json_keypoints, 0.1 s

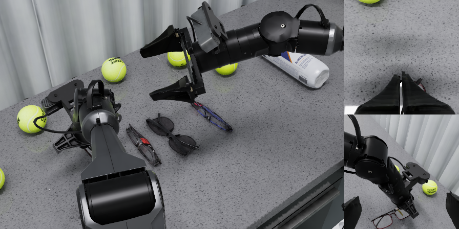R 331 35 267, 52 80 -31, 86 -47 22, 100. L 460 138 60, 53 -7 -84, 1 -100 9, 2. Camera -174 404 724, 58 -47 -67, -63 -78 0
{"right": {"points": [269.1, -60.4, 303.8, 280.0, 63.5, 253.7, 382.4, 7.1, 279.6]}, "left": {"points": [395.6, 147.0, 161.0, 459.7, 127.1, 60.9, 459.6, 149.2, 58.9]}}

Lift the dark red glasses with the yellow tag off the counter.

{"right": {"points": [269.0, -60.4, 303.9, 280.0, 63.4, 253.6, 382.4, 7.1, 279.7]}, "left": {"points": [382.4, 167.1, 193.4, 447.2, 127.3, 100.1, 448.4, 146.6, 94.8]}}
